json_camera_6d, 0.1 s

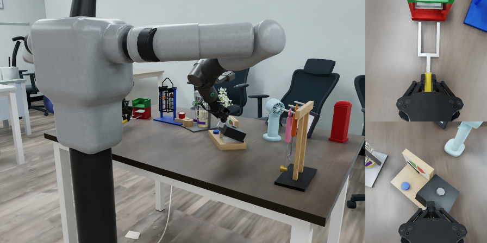R 164 -6 1228, 43 61 67, 75 17 -64, 0. L -276 -13 1539, 15 74 65, 95 8 -31, 14. Camera 417, 0 -97 -26
{"right": {"position": [0.164, -0.006, 1.228], "rotation": [0.505, -0.773, 0.383, 0.749, 0.173, -0.639], "gripper": 0.000}, "left": {"position": [-0.276, -0.013, 1.539], "rotation": [0.281, -0.665, 0.692, 0.948, 0.081, -0.307], "gripper": 0.014}}

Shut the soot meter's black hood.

{"right": {"position": [0.151, 0.007, 1.229], "rotation": [0.505, -0.770, 0.391, 0.752, 0.169, -0.637], "gripper": 0.000}, "left": {"position": [-0.276, -0.013, 1.539], "rotation": [0.280, -0.665, 0.693, 0.949, 0.081, -0.306], "gripper": 0.000}}
